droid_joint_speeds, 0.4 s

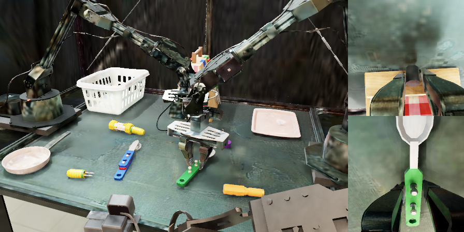R joints 17 19 20 -2 51 120, -113 -101 25, 1 -1 -100, -20 -98 1, 22. L joints 10 35 -6 27 61 86, 176 0 32, 37 1 -93, -5 100 -1, 18. Camera -727 -251 432, 87 29 -40, 32 -95 0

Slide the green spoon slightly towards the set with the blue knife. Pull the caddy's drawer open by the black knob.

[-0.01, 0.12, -0.17, 0.00, 0.05, -0.28, 1.00, 0.00, 0.00, 0.00, 0.00, 0.00, 0.00, 1.00]
